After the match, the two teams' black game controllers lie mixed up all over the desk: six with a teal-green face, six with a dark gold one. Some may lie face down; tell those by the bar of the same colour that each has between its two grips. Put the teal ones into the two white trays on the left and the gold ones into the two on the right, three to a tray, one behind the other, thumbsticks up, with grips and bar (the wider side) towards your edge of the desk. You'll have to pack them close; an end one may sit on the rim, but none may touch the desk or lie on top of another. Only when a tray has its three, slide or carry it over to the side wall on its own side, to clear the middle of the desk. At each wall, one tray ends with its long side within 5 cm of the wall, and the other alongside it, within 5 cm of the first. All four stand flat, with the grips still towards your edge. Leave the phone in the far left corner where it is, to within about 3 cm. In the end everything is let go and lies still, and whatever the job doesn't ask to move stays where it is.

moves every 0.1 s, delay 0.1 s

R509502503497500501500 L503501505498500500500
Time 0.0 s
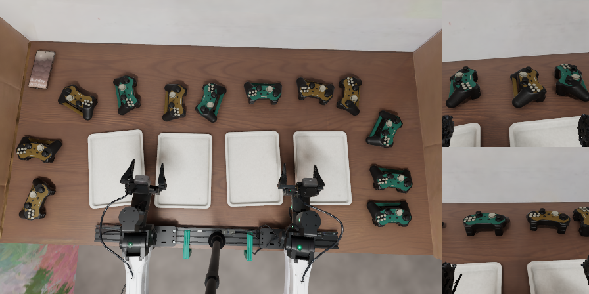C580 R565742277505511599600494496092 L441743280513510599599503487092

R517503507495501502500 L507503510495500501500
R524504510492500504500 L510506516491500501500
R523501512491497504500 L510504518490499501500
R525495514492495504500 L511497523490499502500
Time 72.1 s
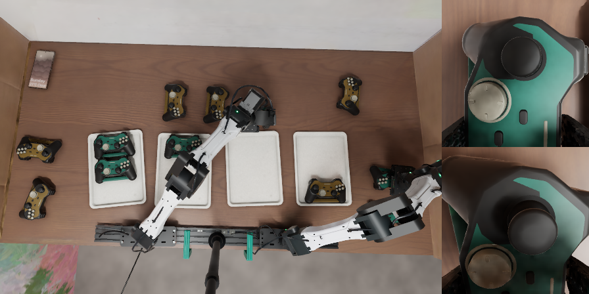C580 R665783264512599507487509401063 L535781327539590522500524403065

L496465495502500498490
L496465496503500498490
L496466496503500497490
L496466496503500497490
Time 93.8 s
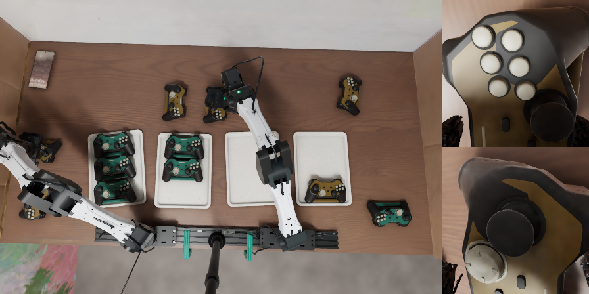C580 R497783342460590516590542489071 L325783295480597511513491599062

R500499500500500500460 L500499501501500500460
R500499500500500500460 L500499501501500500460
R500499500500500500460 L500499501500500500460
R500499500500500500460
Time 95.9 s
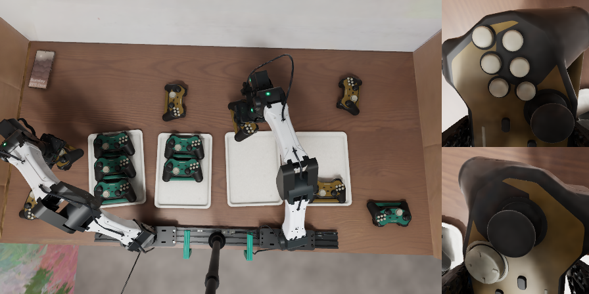C580 R525765321471596501594529520065 L359762289489599506548500588063

R539474485509474497490 L542483503499521503490
R539475485509474498490 L542484502499521503490
R540477486509474498490 L542485501500521503490
R540477485509474498490 L541485501500521503490
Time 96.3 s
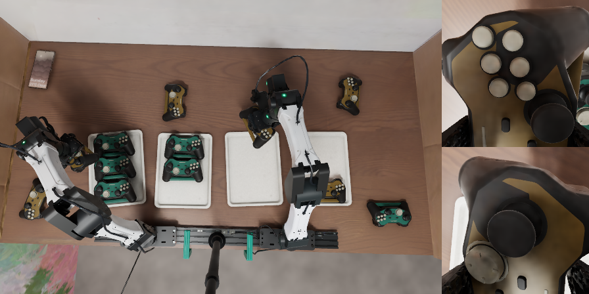C580 R538764314475597495588525540065 L374761289492600505566502575063

R539478484508474498490 L540485502500521502490
R539478484507474498490 L541486502500521502490
R539479484507474498490 L542488500500520501490
R540480484507474498490 L543488498500520501490
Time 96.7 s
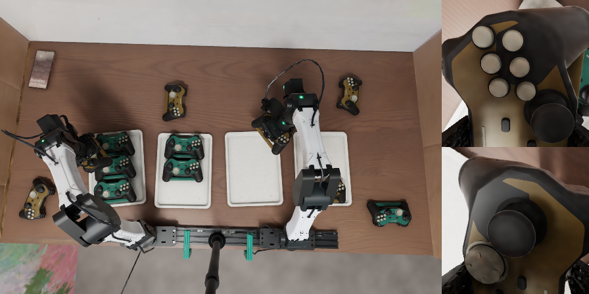C580 R551763308479597490578523558065 L388760289494600504581503559063

R540480483507473498490 L543488498500520501490
R540481482506473499490 L544489498500520500490
R540481482505473499490 L544490498500520500490
R540482482504474499490 L544490498500520500490
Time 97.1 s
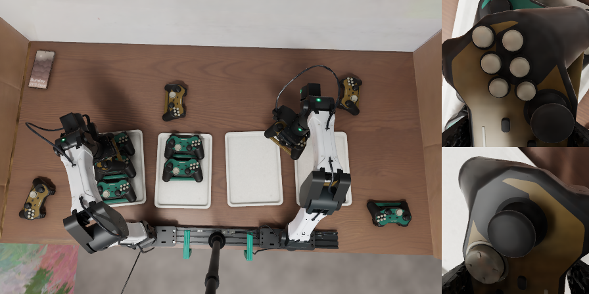C580 R562762303483597485565522572065 L400759288495600503590503543063

R540483482504474499490 L544490498500520499490
R540483481504474499490 L544491498501519499490
R540483480504473499490 L544491498501519498490
R540482480503473499490 L545492497501519498490
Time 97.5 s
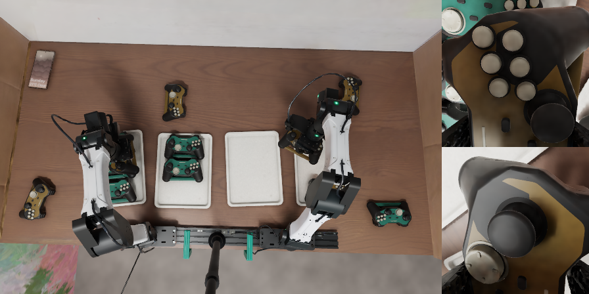C580 R577762296487597480546524585065 L416759288497600502598502520063

R540482480502473499490 L545492498501519498490
R541483480501474499490 L545492497501519498490
R541484480501474499490 L545492496501519497490
R539486481501475500490 L545492496501519497490
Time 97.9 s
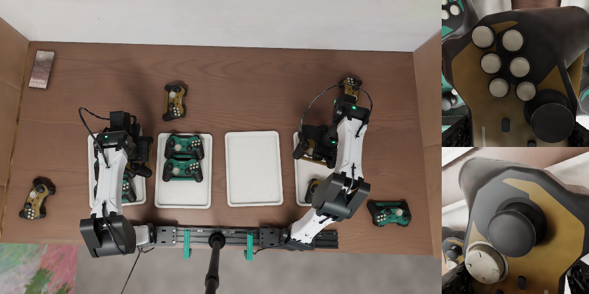C580 R589761289491596475526527593065 L431759287499600501600501498063

R537488482500476500490 L545492496501519496490
R529497484499480502490 L545492496501519496490
R521505485497484502490 L545492496502518496490
R512513488496488503490 L545493497502519496490
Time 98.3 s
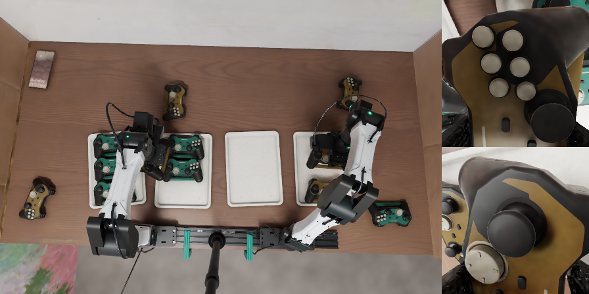C580 R598761284495596471509529595065 L445759286502600499597498477063

R507519491495492503490 L546493498502519496490
R504521492495495504490 L546493499502519496490
R503520493495497503490 L546493501502519496490
R503517494496498503490 L547492503502518495490
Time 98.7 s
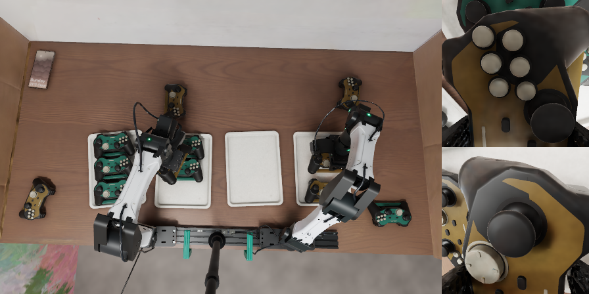C580 R599769282493594466503534594065 L459759283504600497590495457063

R503515494497498502490 L547491504502518495490
R503514494497498502490 L548491504502519494490
R503512494497498502490 L548491503503519494490
R504511494497499502490 L549491502503519494490
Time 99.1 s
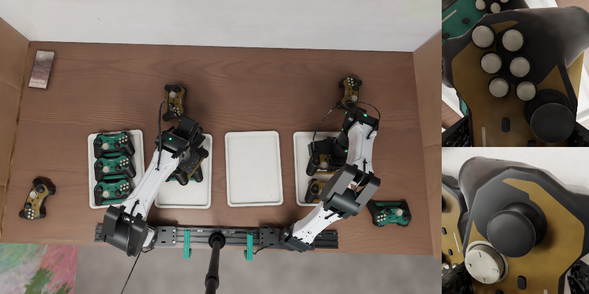C580 R599774281492592463502538593065 L473759283506600496579492440063

R504510495498499502490 L550491503503520494490
R504509495498499502490 L550491504503520494490
R503509495498499502490 L550491503503520493490
R502508495498499502490 L550491502503520493490
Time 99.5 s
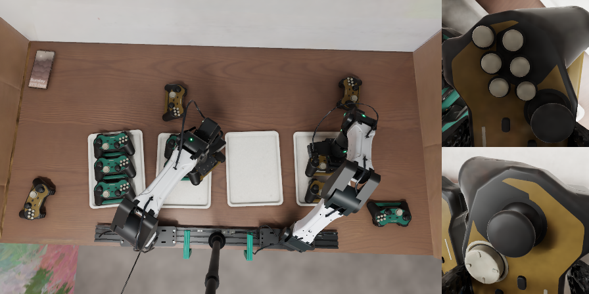C580 R599778280491591461502540592065 L487759282509599495565490424063

R502507495498499502490 L551491501503520493490
R503504496 L551491501504520493490
R503502497 L551491500503520493490
R503500497 L551491500503520493490
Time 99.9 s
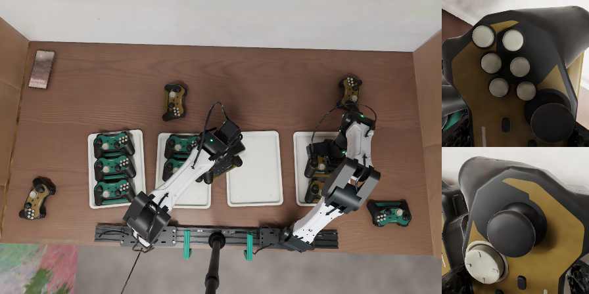C580 R599780279490591459502541591065 L502760282512599494547489413063

R503499498 L551491500503520493490
R503499497 L550492498503520493490
R503499498 L549491498503521493490
R502499498 L547492496503520493490
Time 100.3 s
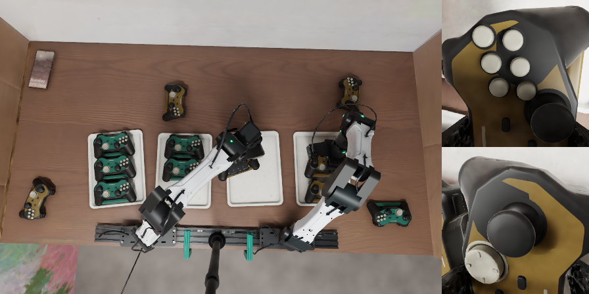C580 R600780279490591459501541591065 L517760282516599494528490405063

L546492497503519493490
L540497496502517494490
L536502496502515494490
L526509496501511495490
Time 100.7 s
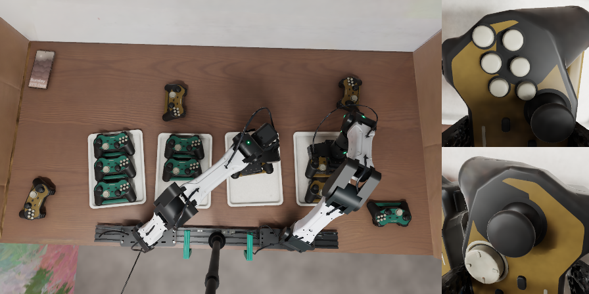C580 R600780279490591459500541591065 L528761282518598494513491401063

L519512496501508496490
L514516498501505496490
L509521496499504498490
L504524493498503500490
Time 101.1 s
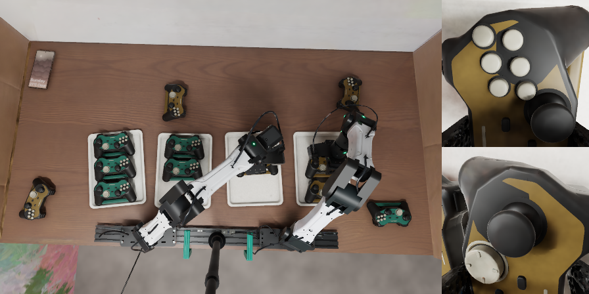C580 R600780279490591459500541591065 L533768282521598495506494400063

L504522492498502499490
L504514492
L504510492
L505508493
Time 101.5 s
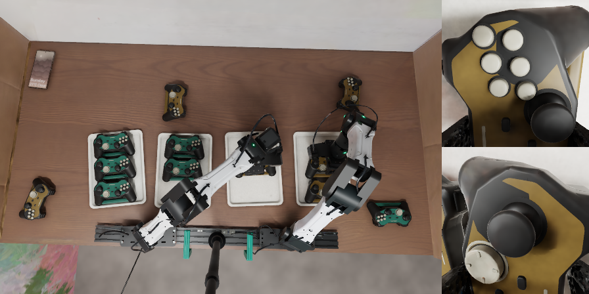C580 R600780279490591459500541591065 L532774282520598494505493400063

L505508493
L505508493
L505509493
L505509493
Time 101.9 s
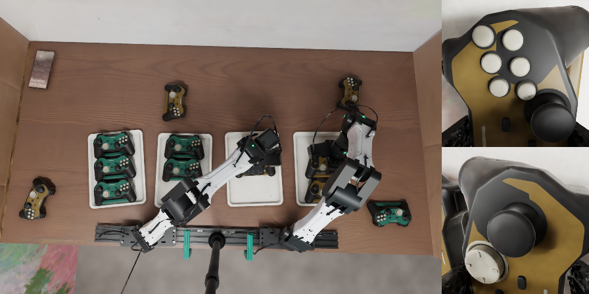C580 R600780279490591459500541591065 L532777282520598495505493400063

L505507493
L505504493
L505501493
L505500493
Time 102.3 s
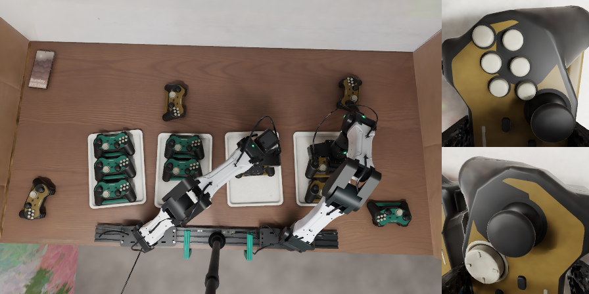C580 R600780279490591459500541591065 L532779282520598494505493400063

L505500493
L504500494
L503500496
hold
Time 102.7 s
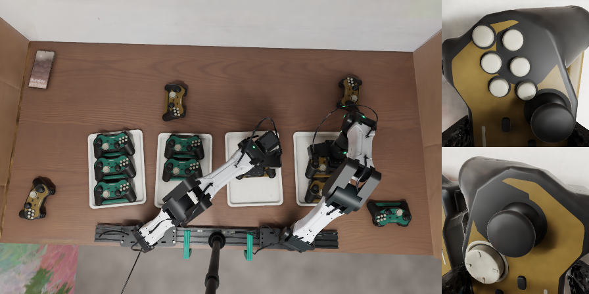C580 R600780279490591459500541591065 L533779280521597493504492400063

hold
hold
hold
R500504500 L500503501500500501490
R499507500499500501490 L500507501
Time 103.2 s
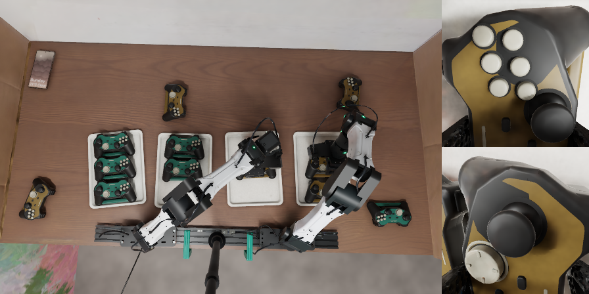C580 R600780279489591459500541591065 L533779280521597493504492400063

R499510501 L501510501499500502490
R499513502498500501490 L501511501
R499512502 L501507501
R499510502 L502501502
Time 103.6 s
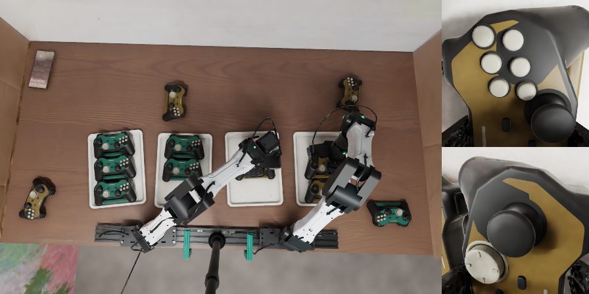C580 R599782278488589457500543590065 L533782280520598491504490401063

R500506504501500500514 L502501502500500501514
R500505504501500500514 L502501502500500501514
R500505504501500500513 L502501502500500501512
R500505504 L502499503
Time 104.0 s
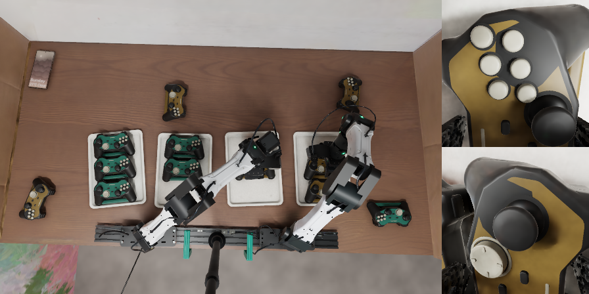C580 R599782278488589457500544590078 L533783280519598491504490401075

R499505504 L502498503
R499504502 L501498502
R499493503502500500500 L499490501
R500481504503500499500 L497480501
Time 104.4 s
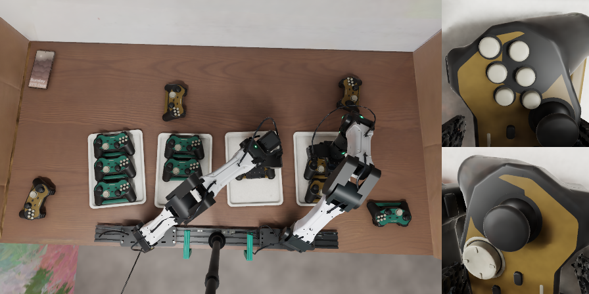C580 R600783278489590457500543590079 L534782280519598491504490401075

R500467507506500497500 L498468503
R502455511509500495500 L499459505502500498500
R505450515512505492500 L500453506503500497500
R506450514512510490500 L500449507504500496500
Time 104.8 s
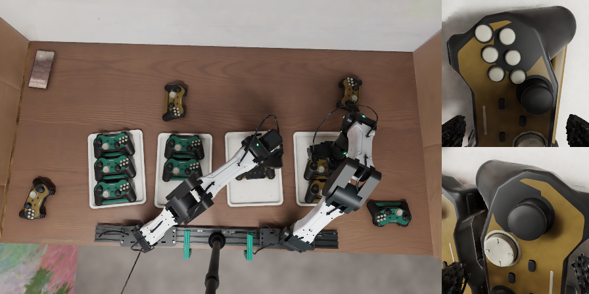C580 R600775278489590459501542591079 L532775279515598488504487401075

R507457509510516489500 L500452508505500495500
R508461505509521488500 L501456508505500495500
R512469499509524488513 L500467507505500495500
R519474494509526487513 L499476507504500496500
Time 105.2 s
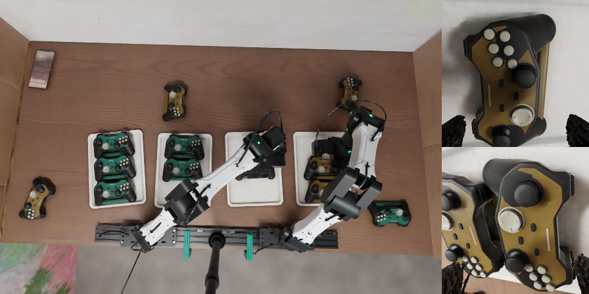C580 R601767280492593465520536591085 L533766280516598489504488401075

R522479489508527488506 L497482506503500497500
R521484484506527489500 L498482506504500497500
R520487482505527490500 L498483505504500497500
R520487482505526490500 L498484505503499497500
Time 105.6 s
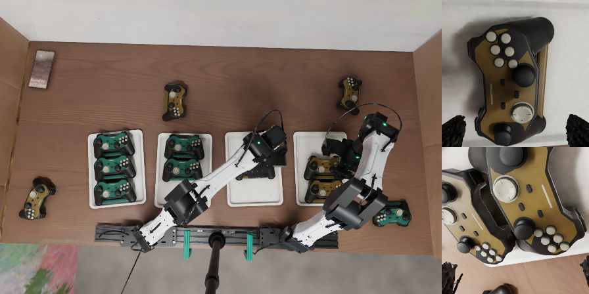C580 R608764275493596472547528584091 L533765280517598489504488401075

R520487483505526490500 L497485504503499498500
R520487483505526490500 L498491503
R520487482506527491500 L498497503
R521487482506527491500 L497501503
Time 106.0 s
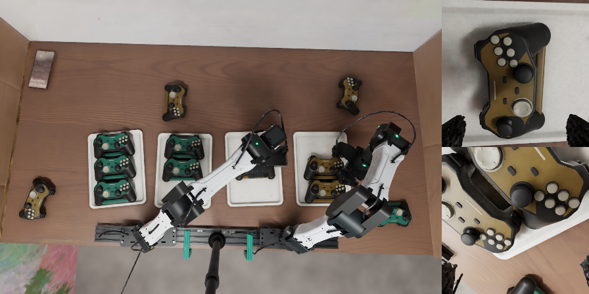C580 R614763270494597475567522571091 L534761280520598491503491401075

R520487482506527491500 L497502502
R519488483506526492500 L497501502
R518489483506526493500 L498501501
R519489483506527493500 L499501501
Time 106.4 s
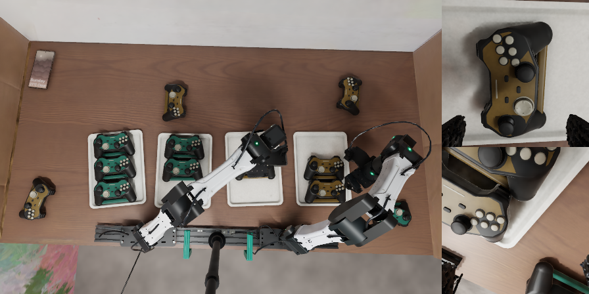C580 R622762263495598480587514548091 L533761281519598492504491400075

R519488484506527493500
R518488485506527493500
R518488485507527493500
R517489485507527494500
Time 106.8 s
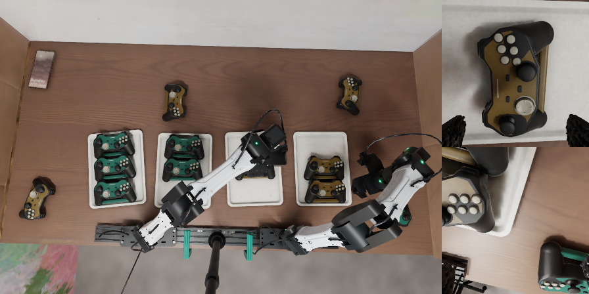C580 R629762257496599484597507523091 L533761281519598492504491400075

R517489485507527495500
R516489487508527495500
R518489488508527495500
R518489488508527495500
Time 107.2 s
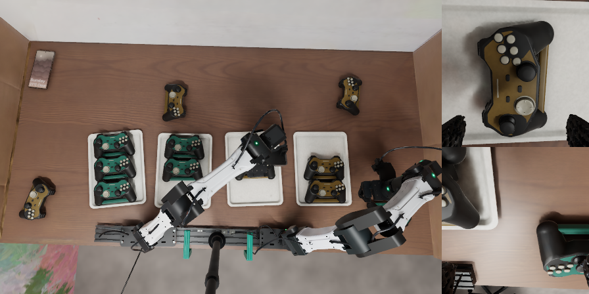C580 R635762250496599487600503496091 L533761281519598492504491400075

R519488489508527495500
R521488491509527494500
R522488492509528494500
R523488492508528495500
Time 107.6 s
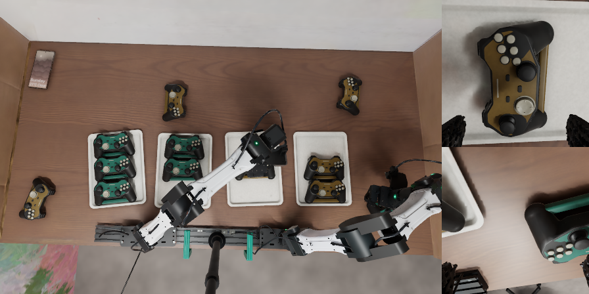C580 R640762244497600492595501469091 L533761281519598492504491400075

R523488493508528496500
R523491494508528496500
R521494494507528497500
R520495494507528498500
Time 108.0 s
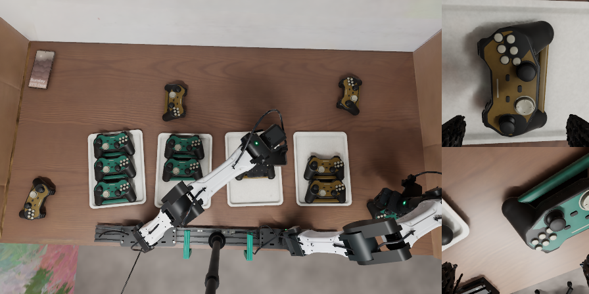C580 R645761240498600496585500447091 L533761281519598492504491400075

R520494495507528498500
R520494495507528498500
R519494496507528498500
R519493496506528498500
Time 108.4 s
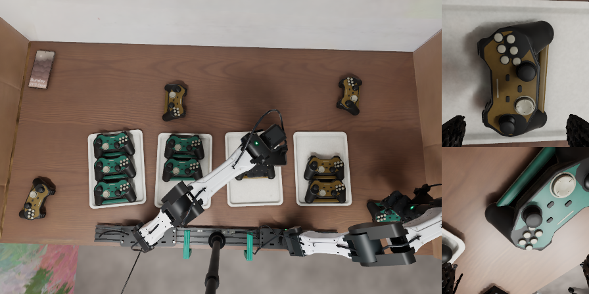C580 R650761236498600500565501424091 L533761281519598492504491400075

R518493496506529498500
R517493496506529498500
R516494496506529499500
R516494497506529499500
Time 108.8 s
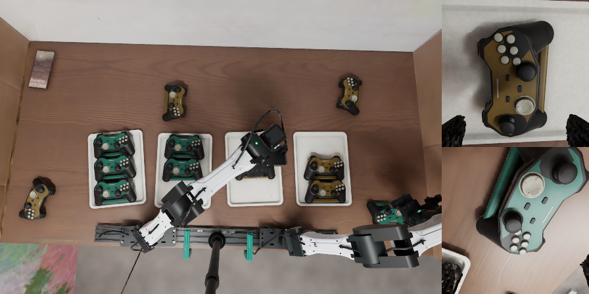C580 R654762232499600503541503409091 L533761281519598492504491400075

R515496497505529499500
R514497498505529499500
R512499500505526499500
R511500501504522498500
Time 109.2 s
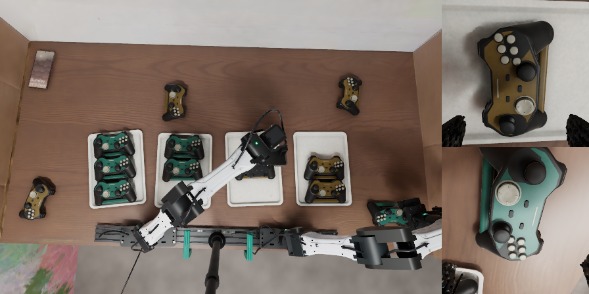C580 R656763230498600505515505401091 L533761281519598492504491400075

R509498502504516498500
R506500502503510499500
R505503502503506499500
R504503502503504499500
